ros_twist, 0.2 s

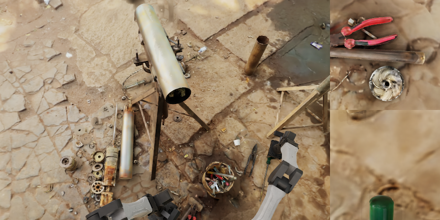R 453 -569 29, 18 -6 -98, -32 -95 0, 21. L 87 85 140, -26 -43 -87, -85 52 0, 74. Camera 39 75 1387, 46 3 -89, 7 -100 1

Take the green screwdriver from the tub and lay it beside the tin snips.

right_twist: {linear: {x: 0.000, y: 0.002, z: -0.028}, angular: {x: 0.00, y: 0.00, z: 0.00}}
right_gripper: {position: 0.010}
left_twist: {linear: {x: 0.000, y: 0.000, z: 0.000}, angular: {x: 0.00, y: 0.00, z: 0.00}}
left_gripper: {position: 0.074}
